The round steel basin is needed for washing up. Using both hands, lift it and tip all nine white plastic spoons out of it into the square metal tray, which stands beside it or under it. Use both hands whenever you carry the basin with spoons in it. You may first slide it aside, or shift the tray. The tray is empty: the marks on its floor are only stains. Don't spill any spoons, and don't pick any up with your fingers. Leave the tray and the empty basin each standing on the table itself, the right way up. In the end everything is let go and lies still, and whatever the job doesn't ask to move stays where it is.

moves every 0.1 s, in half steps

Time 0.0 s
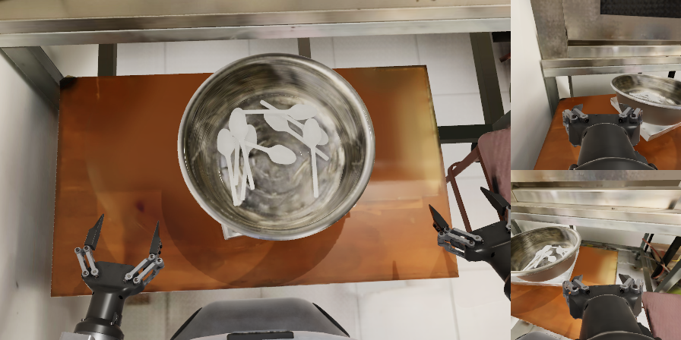C574 R580717303473558577594500533090e588676158 L451717293512527596599499488090e436661139

R486496517500500500466 L503500506498500493466
R474492536499498499466 L505498513498500485466
R451480564499494499475e569534567 L508494521498502473476e446516520
R441476579497494500493e641490593 L509494525496502466493e436520525
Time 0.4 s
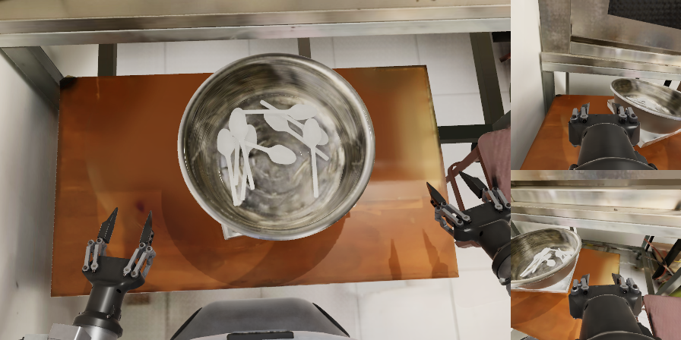C574 R575715312473559576594501533057e599679167 L452717296516527595598483488057e432664141

R429476582496490499500 L514496526494502465500
R431488575493488496500 L514496526496502463500
R432490582491488495500 L515496528496502458500
R432490585490486496500e613428701 L515500525494502454500e478532526
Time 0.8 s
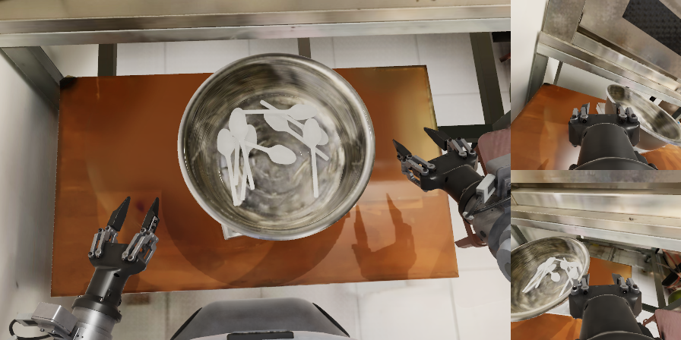C574 R560712329468563570592503539057e629668197 L455717300525524594588454489057e427669145

R446490573490486496500e577432673 L513500521494502459500e480526522
R462494558491488495500 L510504515495502468500
R469498548491490495500 L510502512496500472500
R470498544493490496500e516452600 L510502510495500473500
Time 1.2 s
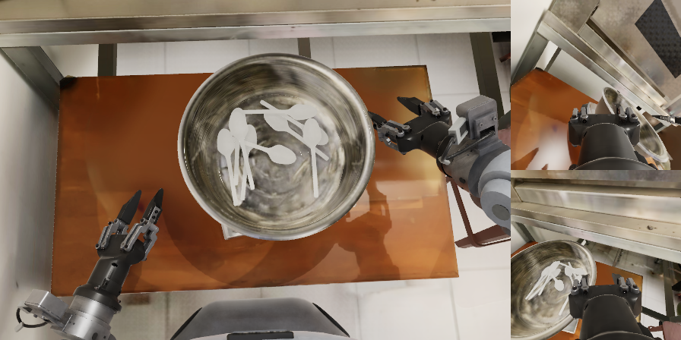C574 R551711340464569563588504547057e639658225 L458717303531521593574433490057e425673148

R476498538493492496500e512450587 L510502507496500475500
R481498535493492496500 L507502507498500476500
R481498532493490496500 L509504505496500477500e493510510
R483500528491492497500 L509504505496500480500e490508510
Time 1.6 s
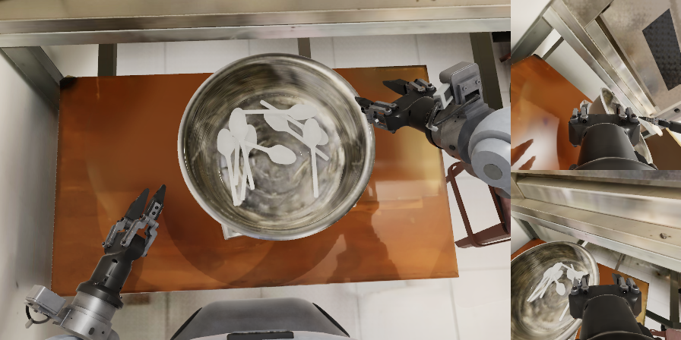C574 R547710346461573556585505552057e639650240 L460717304535518592561421492057e425676149

R484502526491492497500 L511504502496502477500
R484502526491490495500 L511504502498502476500
R483504528490488496500 L513506501496500475500
R481502529488486495500 L516506501495500470500
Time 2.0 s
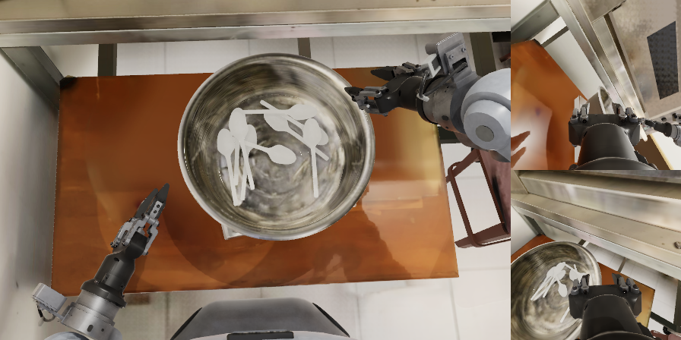C574 R542711350458578547581508559057e637639254 L462718305538513591545411494057e426678151

R480508530484482493500 L520508499493502463500
R477508533481478494500 L521510498494502459500
R486512533478478491500 L522512494493500455500
R488516530477476490500 L525514491493500452500e499512510
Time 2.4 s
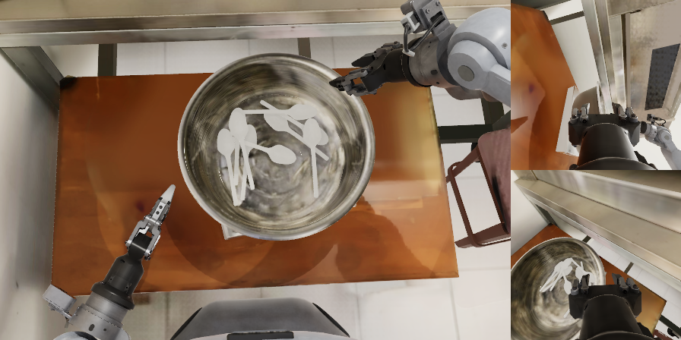C574 R535713354454585527570515570057e630623271 L467719304542505591515401498057e428681152

R498512526484482491500 L520512494494500465500e488506510
R508510521490490493500 L514512494496502480500
R507506507494496497500 L506504497498502493500
R504502504e492484506
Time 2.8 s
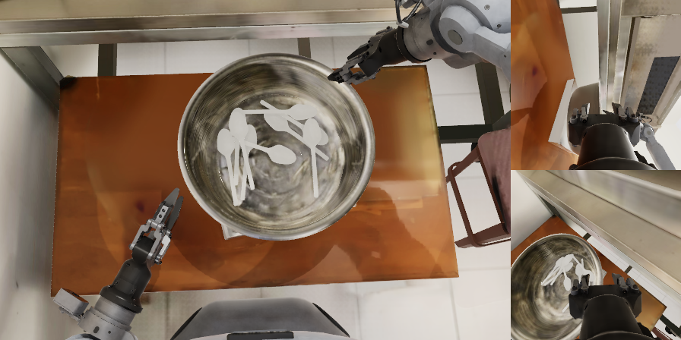C574 R536715357455588518565518574057e622615280 L469720303543501590503400500057e427681153

Re496488502
hold
hold
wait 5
R493514499 L509500505
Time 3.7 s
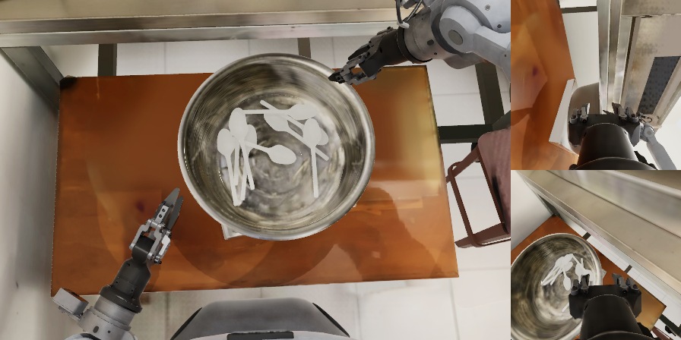C574 R536715357455588518565518574057e622614280 L469721303543502590503400500057e426682154

R489528498501500501500 L515500511
R487544496501500501493 L520498516500500500493
R487550496500500500493e477492525 L519498518500502500493
R489546498499500499484e470482527 L518498516501502499484e486514517
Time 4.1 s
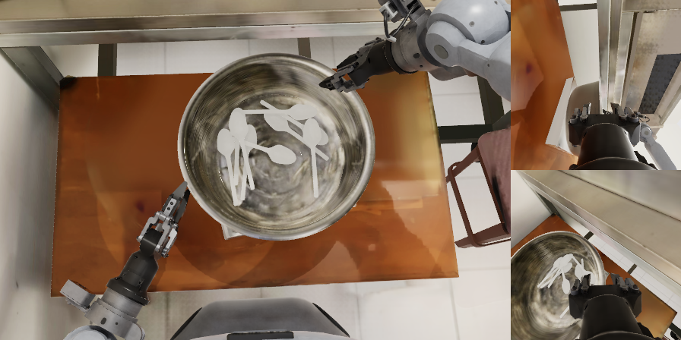C574 R532723356454587519565518574049e619615283 L472720306543502590503400500049e427684155

R497534500500500497487 L513500512501500499487e485510516
R500520503500500500467 L512504505500500500467
R500514500499500499473e483482512 L506504503500500500473
R501508501499500499468e481472512 L503504500500500500468
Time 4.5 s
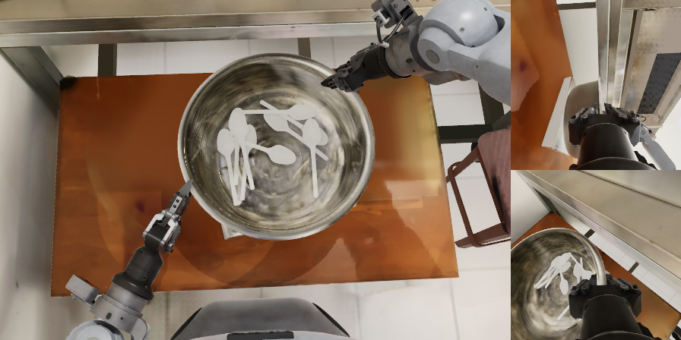C574 R531726356454587518565519574020e616612286 L474720307543501590503400500013e425685157

R504504501501500499480 L503504500500500500481
R504506501501502499481 L503502500500500500492
R504506501501502499481e486482506
R504500501e483474506 L503496500e487496502
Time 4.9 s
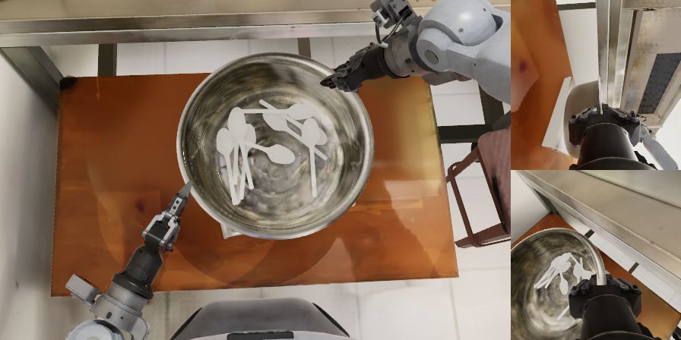C574 R531726357454587519565518574020e613609287 L473720308543501590503400500005e425685157

R506492500 L504490498e486494501
R506480500 L504478498
R501472501 L504466498
R500472503501498501490e494472495 L501466499
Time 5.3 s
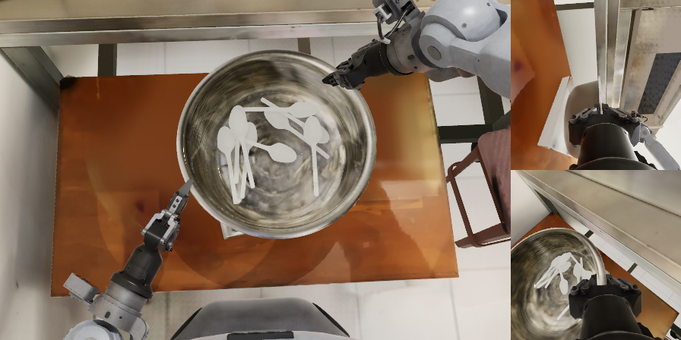C574 R531723356455587519565518574020e613606286 L474717308543502590503400500005e423684157

R500476503504498501490e491470495 L501470499504500501496
R500486503 L501482499
R501496501 L503490497
L503494497
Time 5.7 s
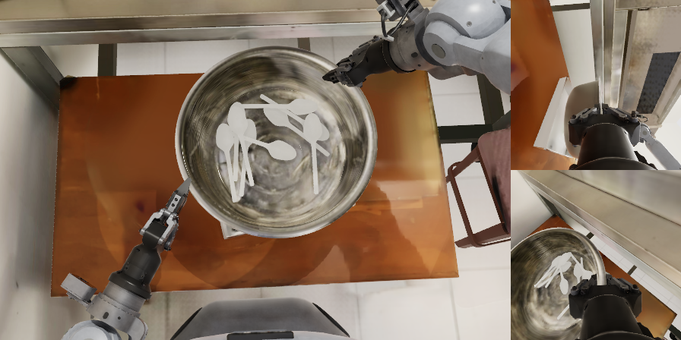C574 R531720356454587520564517575019e612602285 L474715308543501590504400499005e423683156

L503492500
L503492500
L503492500
L503492500
L503492500
R499490504504500504490 L503484497506498503496
R496478507509498505490 L503474497512498505496
R490466510520494513490 L504468493522494512496
R484458515529492522490 L503466491530492520496
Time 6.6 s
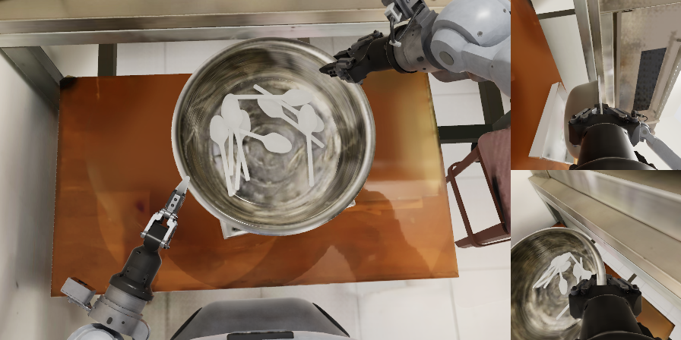C574 R529715359447580527560513579020e616603282 L474710307541494591513402488005e425683155

R485462510529492524490 L505476486532492522496
R483466509531492526490 L504484487531490523496
R485470508532492527490 L504490487529490524496
R486472506531492529490 L504492490531490526496e502512510
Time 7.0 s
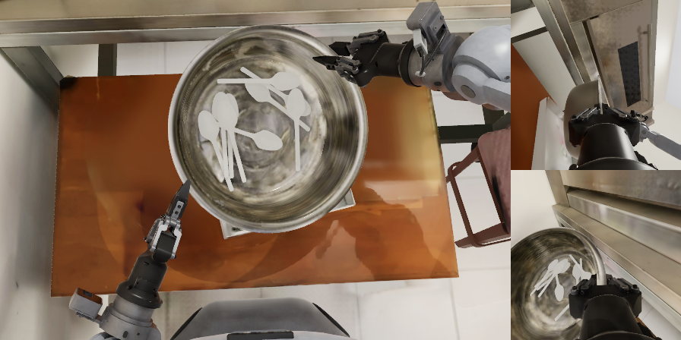C574 R525708361431560540553505585020e624609276 L474705304537479591532411467005e428684155

R486474506531492529490 L504494490531490526496e495514514
R487476505529492527490 L504496490531492526496
R490478502528492529490e518556489 L504500490529492527496
R490478502529492530490e513560495 L504500490529492530496
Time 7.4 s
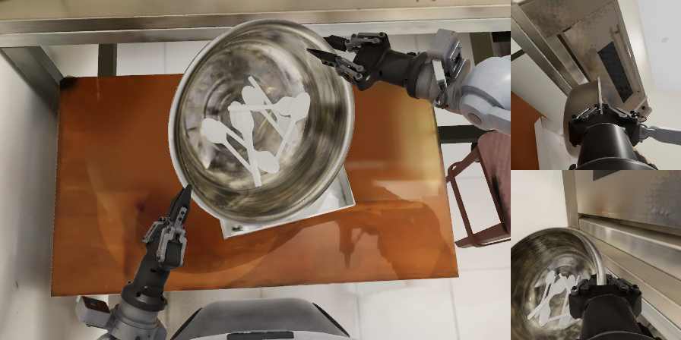C574 R522702362418535546547495588020e627618274 L475702302537466586551430451005e429687158

R492480500528492532490 L504502490529492530496e499518518
R490480499527492530490 L503502491528490529496e501518517
R493484499527494530490 L503504494525492529496
R494488500525494529490e496580504 L503506494524492527496
